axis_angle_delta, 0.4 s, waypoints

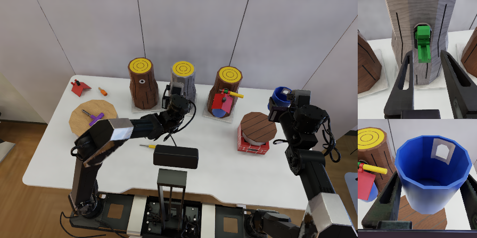R 327 -322 306, 97 2 -24, 2 -100 1, 63. L 408 22 195, 96 -7 -26, -8 -100 -2, 33. Camera -154 -17 865, 55 4 -83, 10 -99 3

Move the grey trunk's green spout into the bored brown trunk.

right position: 0.0 0.0 0.0; rotation: -0.92 -0.16 0.35 0.1; gripper: 2.2
left position: 1.9 0.1 -0.5; rotation: 0.69 0.06 0.72 0.7; gripper: 0.0
